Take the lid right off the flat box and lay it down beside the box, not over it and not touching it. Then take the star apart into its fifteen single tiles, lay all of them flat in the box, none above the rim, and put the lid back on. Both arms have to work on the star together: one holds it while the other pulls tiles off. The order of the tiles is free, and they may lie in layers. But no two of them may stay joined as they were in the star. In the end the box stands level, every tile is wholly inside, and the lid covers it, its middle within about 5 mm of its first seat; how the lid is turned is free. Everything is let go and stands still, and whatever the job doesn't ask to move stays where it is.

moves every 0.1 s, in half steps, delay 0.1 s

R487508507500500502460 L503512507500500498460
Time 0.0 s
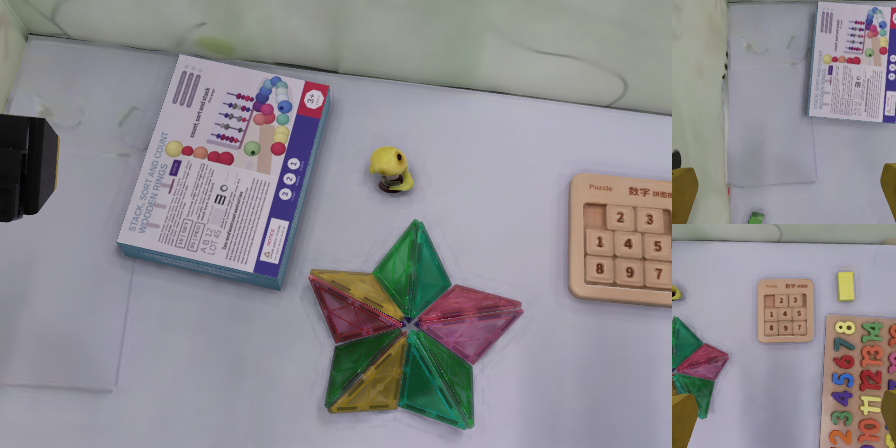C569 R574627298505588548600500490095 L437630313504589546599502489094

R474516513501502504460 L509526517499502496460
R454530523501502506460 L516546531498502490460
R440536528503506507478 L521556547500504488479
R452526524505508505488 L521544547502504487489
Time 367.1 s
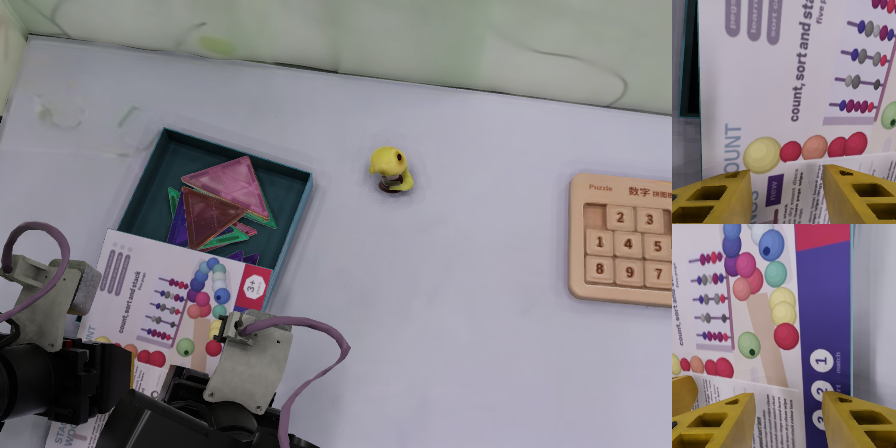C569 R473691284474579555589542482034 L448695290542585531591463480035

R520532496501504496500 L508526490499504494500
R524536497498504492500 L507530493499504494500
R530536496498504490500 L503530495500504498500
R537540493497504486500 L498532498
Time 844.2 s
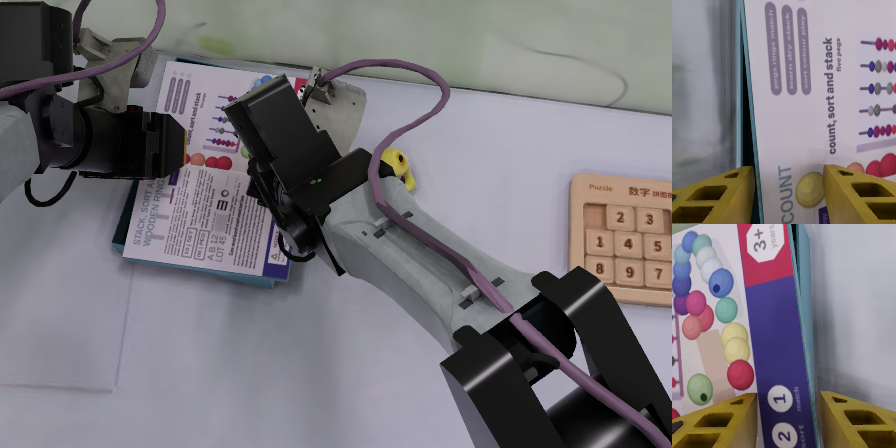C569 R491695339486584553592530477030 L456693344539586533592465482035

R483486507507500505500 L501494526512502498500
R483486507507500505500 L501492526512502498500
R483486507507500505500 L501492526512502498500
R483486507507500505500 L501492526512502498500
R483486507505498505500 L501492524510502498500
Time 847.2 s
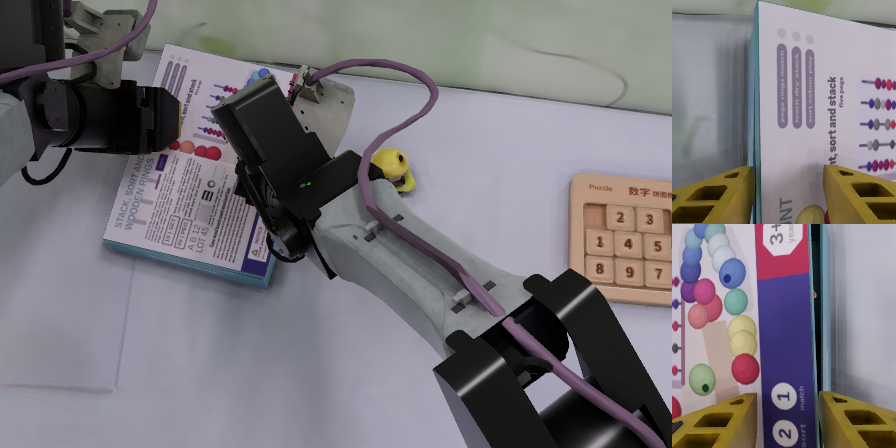C569 R488694339483582554592533478030 L455690352539582542592467479035

R500508500 L518524497489500498500
R500512502 L519522494489500498500
R505508503 L517520493489502498500
R507504505 L514518489489500498500
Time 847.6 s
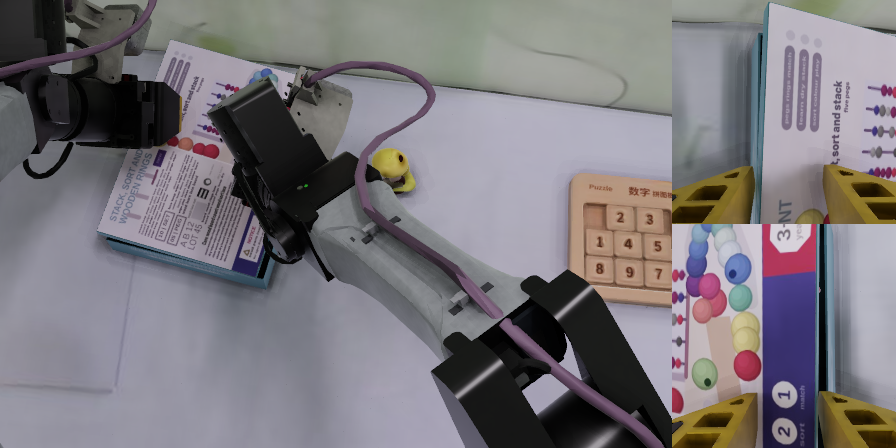C569 R487694339483582554591534478030 L455691353539582542592467479035

R507504505 L516518487489502498500
R509506502 L515518485489502498500
R507506503 L515518485489502498500
R509506502 L515518485489500498500
R509506502 L515518485489500498500
R507506503 L513518485489500498500
R507506503 L513516485489502498500
R507506503 L513514485490502500500
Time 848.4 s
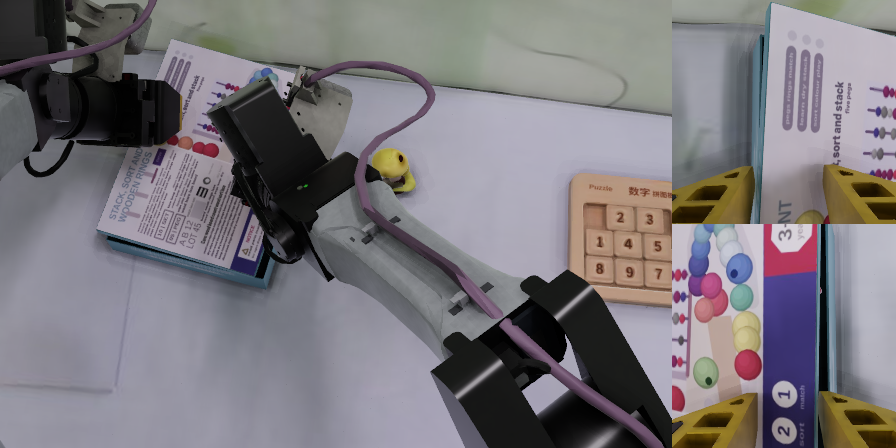C569 R487694339483582554591534478030 L455691353539582541592467479035

R507506503 L513514485492502500500
R507506503 L513512485492502500500
R507506503 L512512488492502500500
R507506503 L511512486492500500500
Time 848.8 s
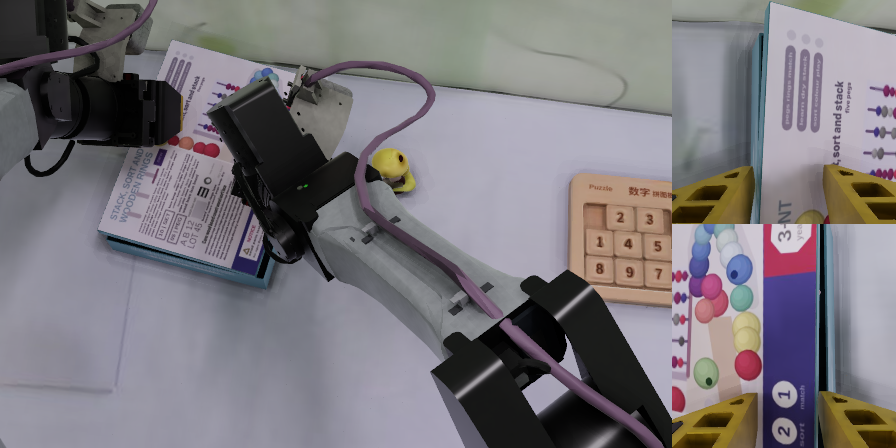C569 R487694339483582555592533477030 L455691353539583541592467479035

R505506503 L512512488492500500500
R505506503 L512510488494502499500
R504506501 L512510488494502499500
R506506501 L513510485494502499500
R508506500 L513512485494502499500
R510508500 L515514483494502499500
R512510498 L517516482494502499500
R514510497 L517518482494502499500
R514512497 L517520480494502499500
R510512498 L515520481494500499500
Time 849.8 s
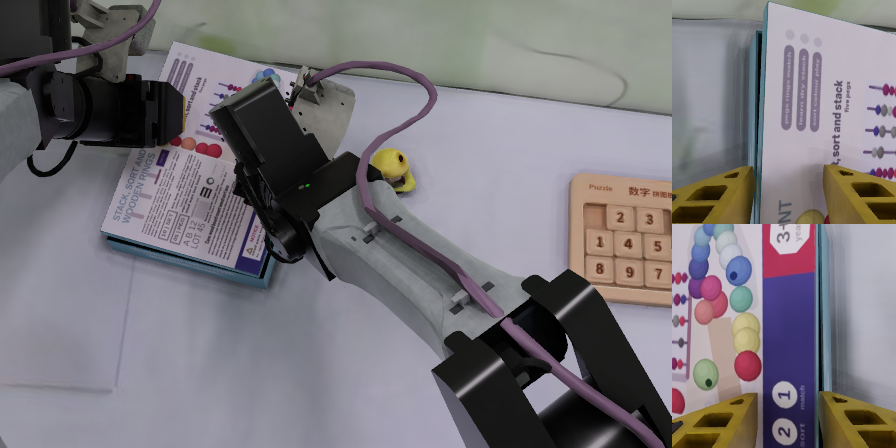C569 R488694339484582555592533477030 L455692353539583540592467479035

R509512496 L513520481494500499500
R509512496 L513518483494502499500
R509512496 L513514485494502499500
R509512496 L513514485494502499500
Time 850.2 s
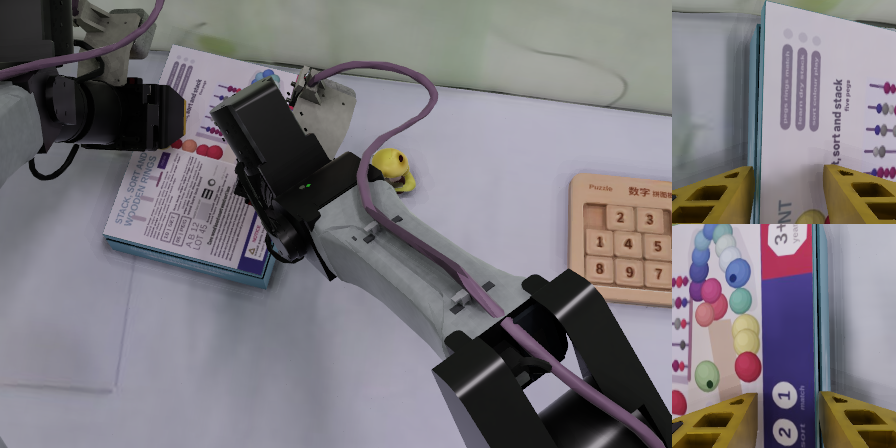C569 R488694340484582555591533477030 L455693353538583540592467480035

R509512496 L513514485494502499500
R509510496 L513514485494502499500
R509510496 L513514485494502499500
R509512496 L513514485496502499500
R509512496 L513514485493502497500
R509510496 L513514485493502497500
R509510496 L514516487494502499500
R511510496 L512516488494502499500
R511510494 L512516488496502499500
R511512494 L512516489
R513510493 L512514489
R513512493 L512514489
R513510493 L512514489
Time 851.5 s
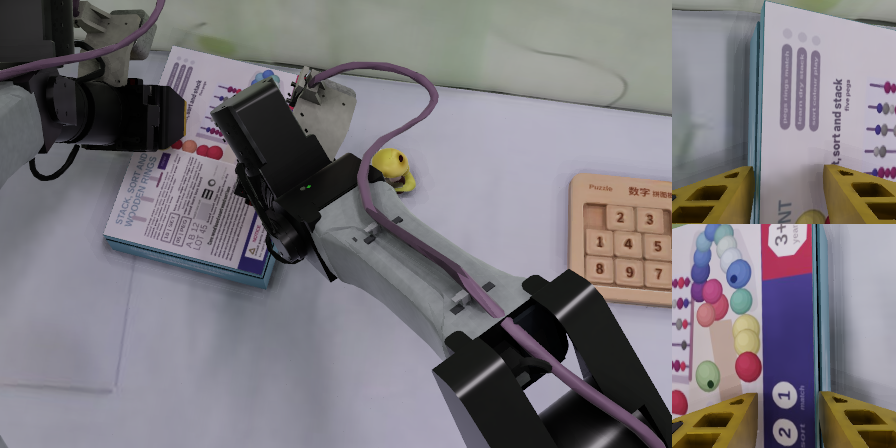C569 R488694340484582555591533477030 L455693353538583540592467480035

R513512493 L512514489
R513512493 L512514489
R513512493 L512514489
R513512493 L512514489
R513512493 L512514489
R513512493 L512514489
R521512494499500494500 L501514496496500501500
R531512492498502490500 L492514500499496504500
R539512490498504488500 L482514503500494508500
R547514489495506485500 L473510509502492510500
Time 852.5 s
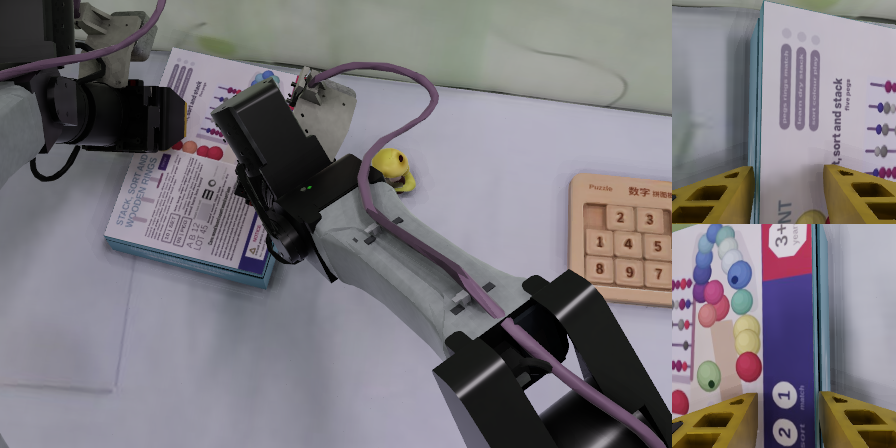C569 R488694340484582556591533477030 L455694353538584539592467480035

R555512487495508485500 L466508513504490511500
R560512486495508483500 L458506516505488513500
R562508484495508483500 L455504519505488513500
R566506481495508483500 L451500520505490513500
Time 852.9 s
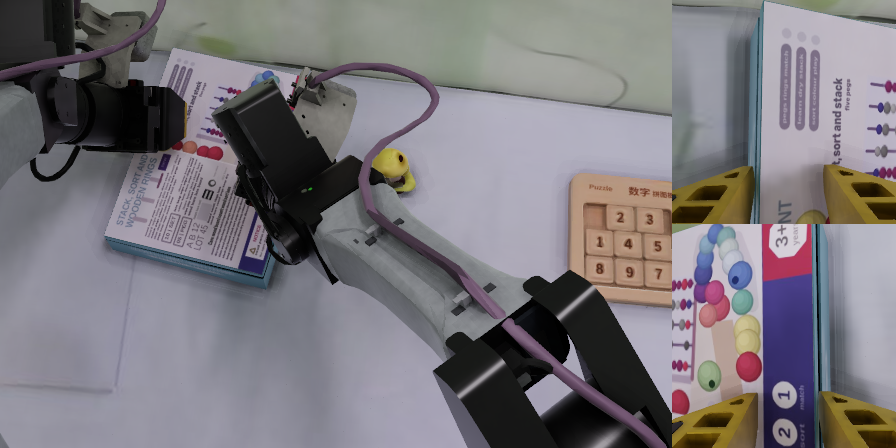C569 R488694340484581556591534478030 L455694353538584539592467480035

R563498480493508483500 L453492519504490511500
R561490480493506485500 L457484519504492511500
R559480480493506487500 L458472516504494509500
R559474478493504487500 L460464514503496507500
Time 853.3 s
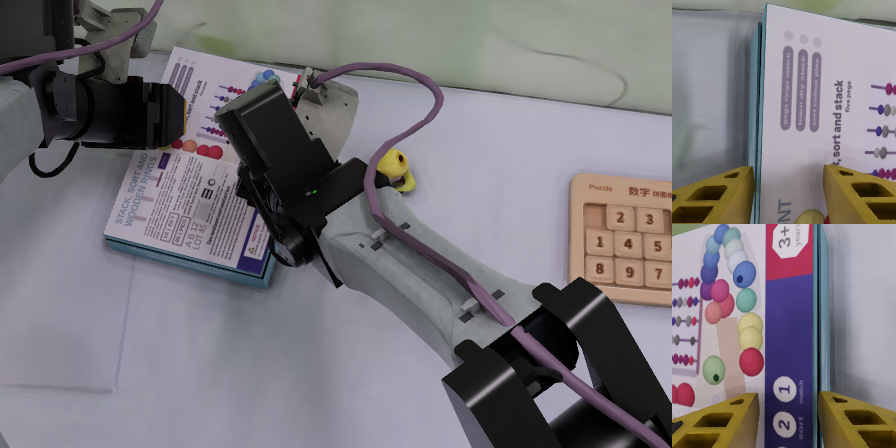C569 R488692339482581557591535479030 L455693353539584538592467480035

R559472476493504487500 L462456512503498504500
R560472472491504487500 L463452509503498504500
R560484472491504487500 L465456507500500502500
R558492474489504486500 L468464504500500502500
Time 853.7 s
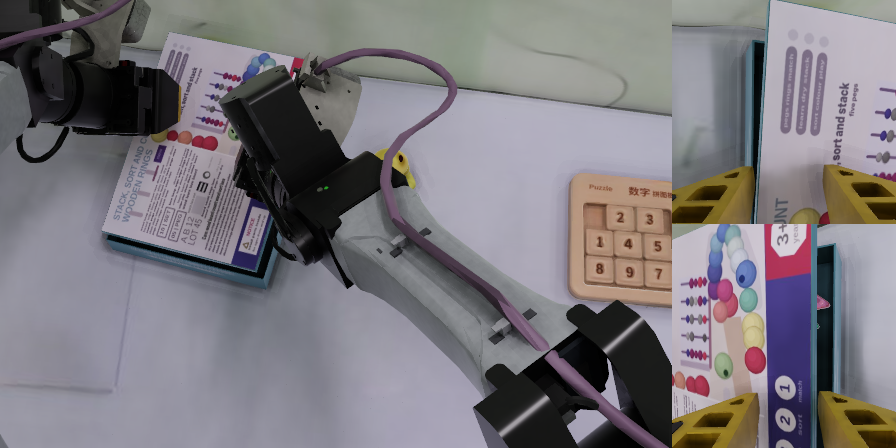C569 R488684339478578558590539482030 L455687354541583536591464479035

R559508476489504484500 L468474504
R559520476488506482500 L466488503503498506500
R559522478488508482500 L466494505503496507500
R557520481490508482500 L467494507506496509500
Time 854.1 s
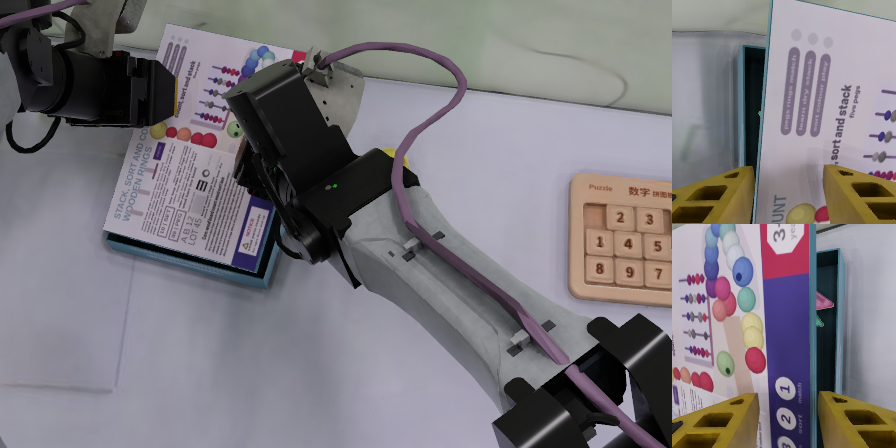C569 R488682338476578557590540483030 L455684353544583534590461478035

R557518481490508482500 L467494508506494509500
R558518483491508483500 L465492511506494509500
R554518483491508483500 L467492510506494509500
R544518487493508485500 L471492510506496509500
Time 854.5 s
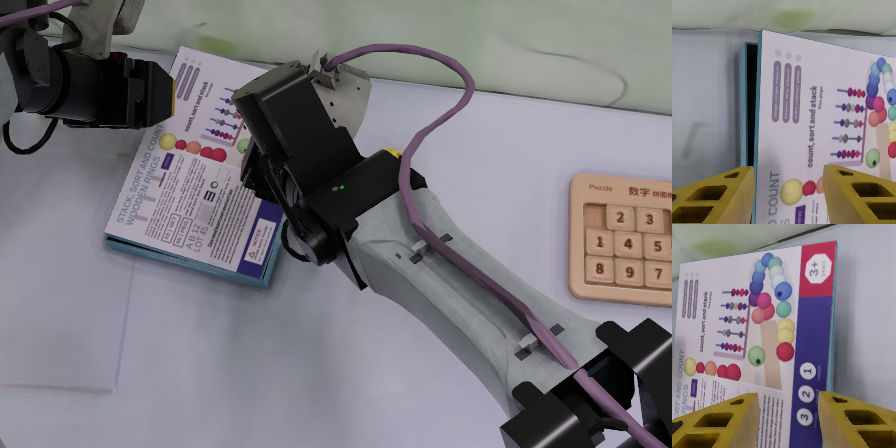C569 R491682337477579557590539482030 L454684353544583534590461479035

R528518488493504487500 L480494510505496507500
R515514491496502491500 L489492508505498507500
R507506495 L493492507505498505500
L495492507
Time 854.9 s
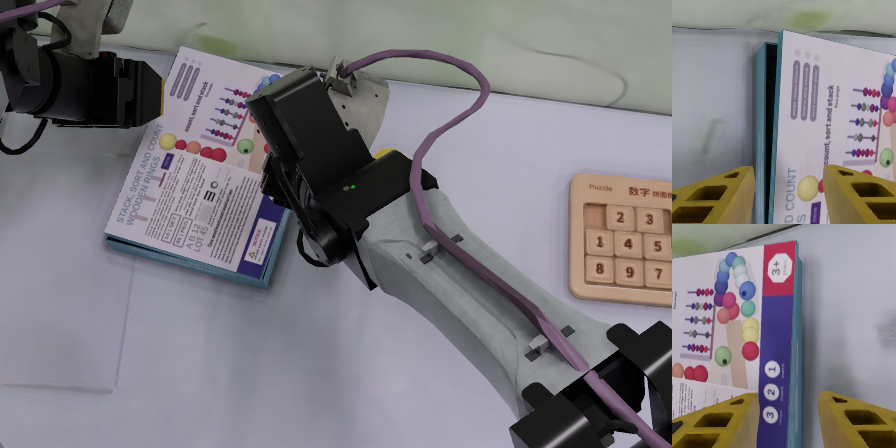C569 R495683336484582555592533479030 L452685353542584535591464480035

L497490507
L499490504
R496498501 L501492504
R496498501 L500496502
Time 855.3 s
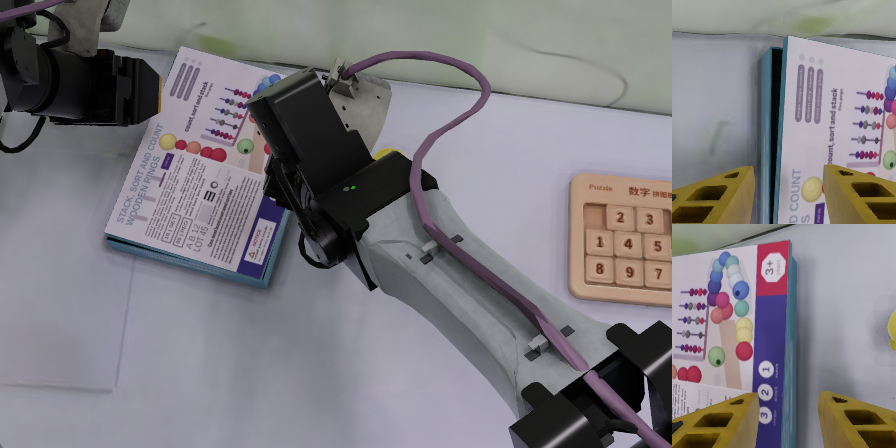C569 R496684335485582555592532478030 L451683354540584537591465479035

hold
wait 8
R492498514504508501500
R487496527508516500500
R494500554506516501500
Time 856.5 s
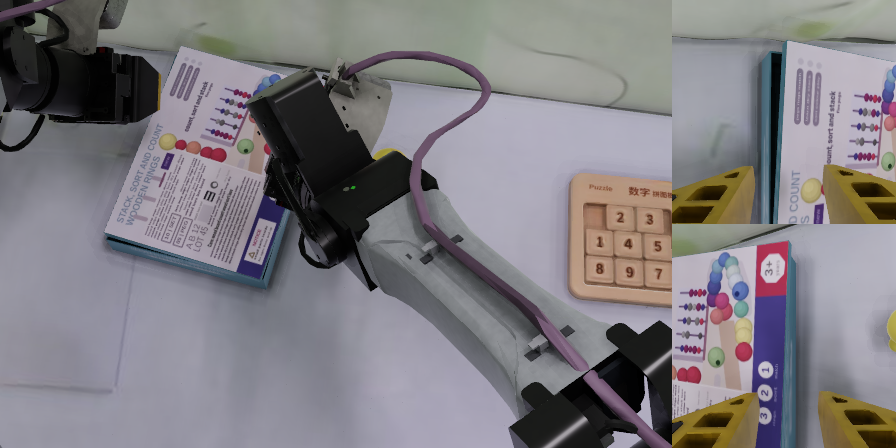C569 R496683336486582556592532477030 L451683354540584537591465479035

R499508578504510501500
R511530586500506498500
R519546578495504497500
R513544557495500495500
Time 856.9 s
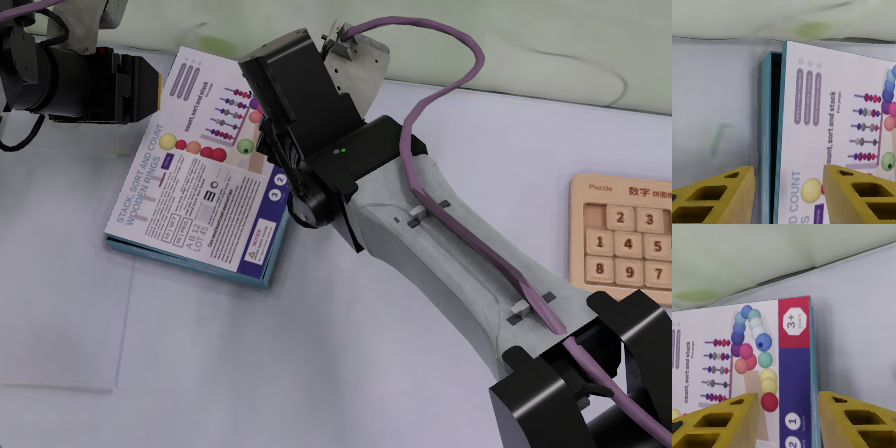C569 R496681347488579561590535473030 L451683354540584537591465479035

R502542542493496497500
R496540533494494499500
R496540531494494499500
R498548523493496497500
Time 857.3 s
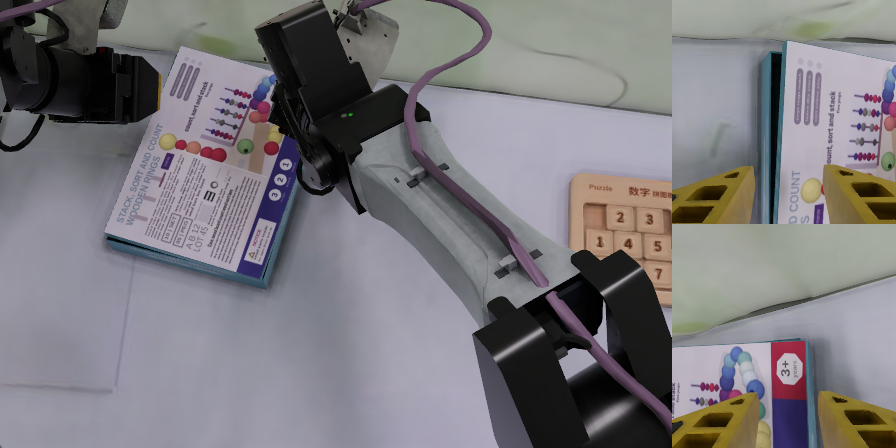C569 R497684354489579561590534473030 L451683354540584537591465479035

R500548518494496499500
R496544513496496499500
R492540510
R490540510
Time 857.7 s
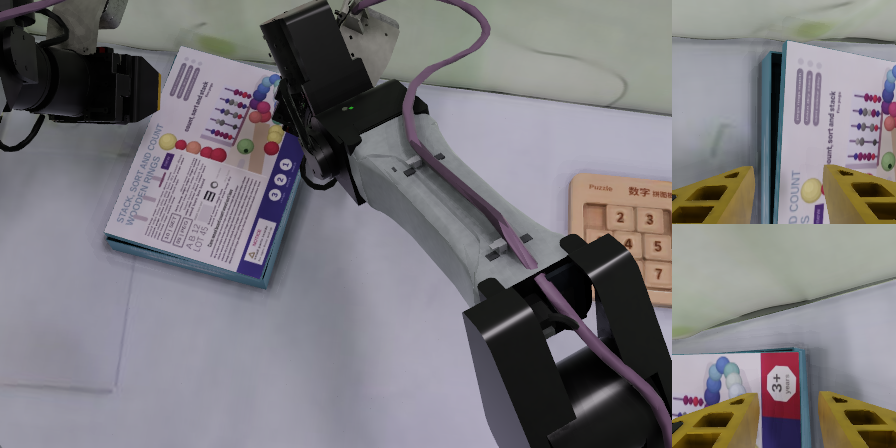C569 R498688356489580560590533473030 L451683354540584537591465479035

R491538508
R490538502
R487534496494498499500
R487532498494498499500
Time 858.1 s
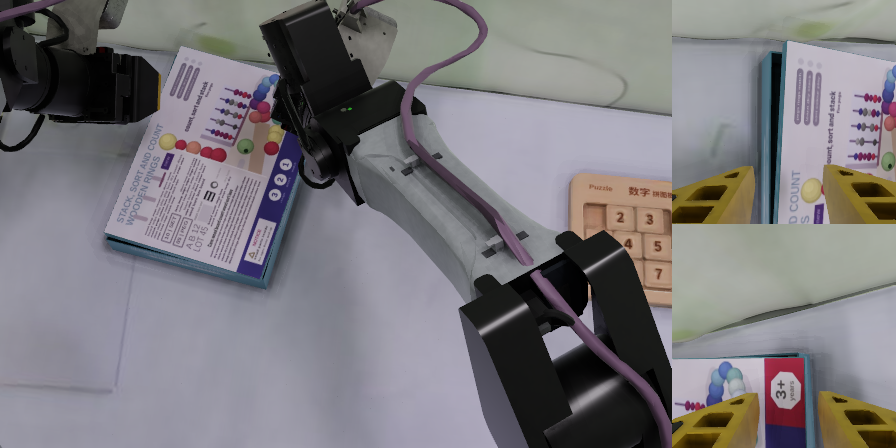C569 R498688357489579561590534473030 L451683354540584537591465479035

R492532500494498499500
R492532500494498499500
R492532500494498499500
R492532500494498499500
R492532500494498499500
R494528499
R494514499
R494500501
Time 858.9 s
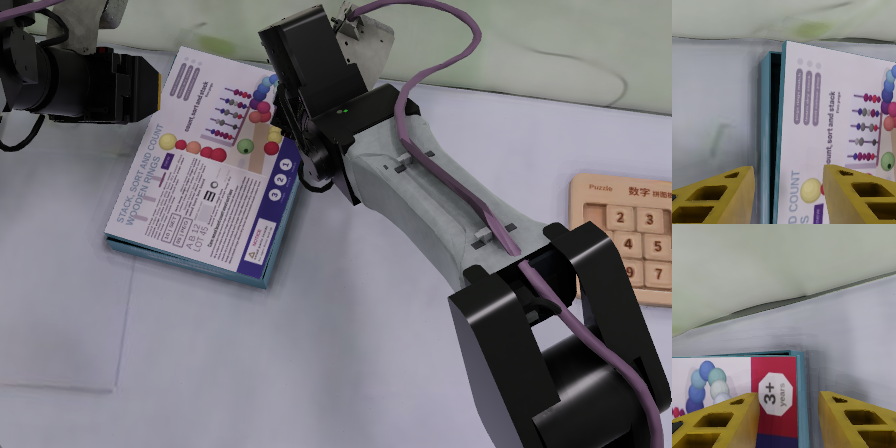C569 R497693356489581558591532472030 L451683354540584537591465479035

R494494501
R496496501
hold
hold
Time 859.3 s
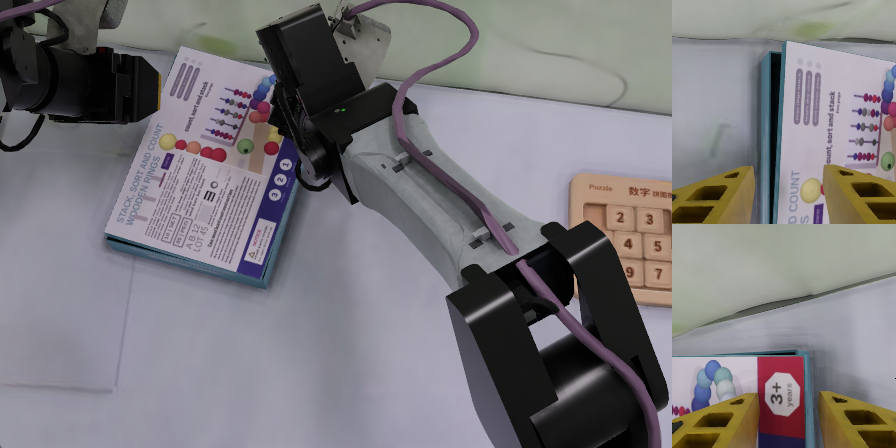C569 R496692357488580558591533473030 L451683354540584537591465479035

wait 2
R498502500
R496502501
R492502502
R492506500
R492508500
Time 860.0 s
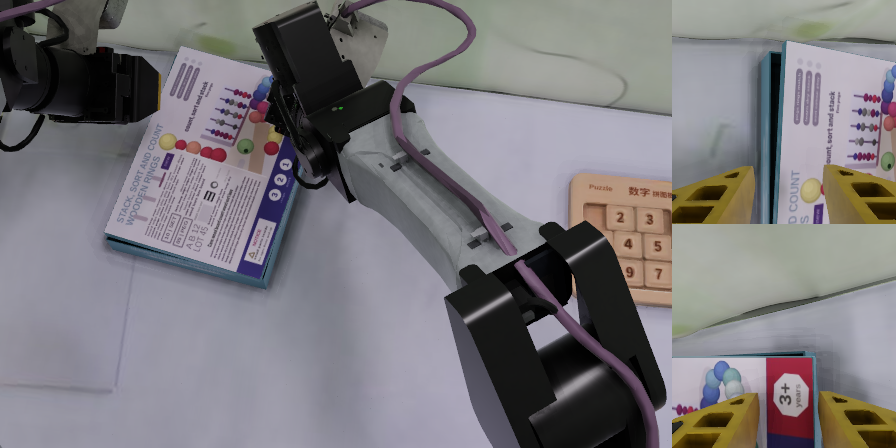C569 R495691357488580559590533474030 L451683354540584537591465479035

R494508499
R498508500
R502506500
R504506499
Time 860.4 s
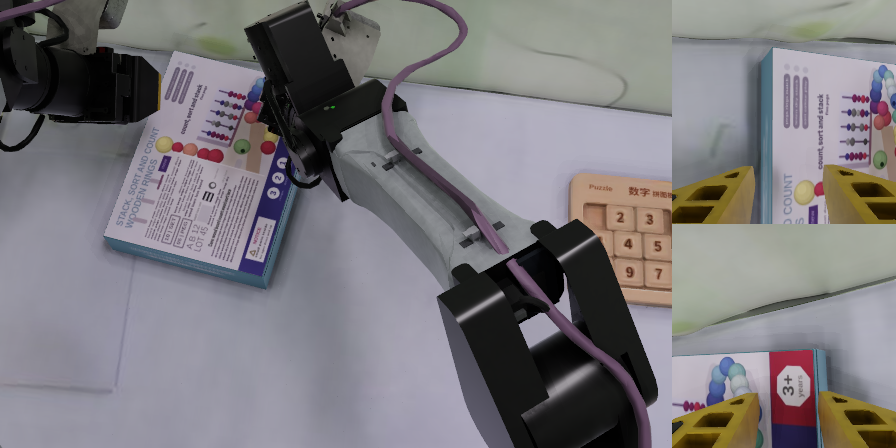C569 R494692357487580559591534474030 L451683354540584537591465479035

R504506499
R504506499
R504504499
R504502499
hold
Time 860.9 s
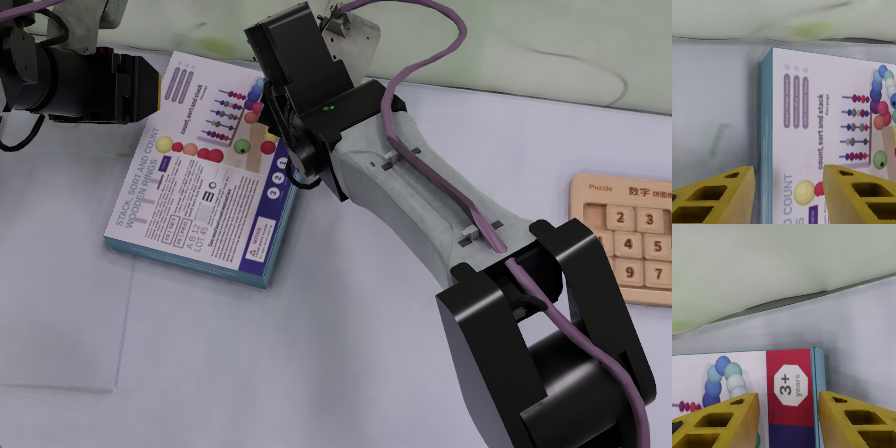C569 R494692357487580558591533474030 L451683354540584537591465479035

hold
hold
R506496499 L516496489500504500540
R508494498 L532490477500508500540
R511482496 L535494473500508500526
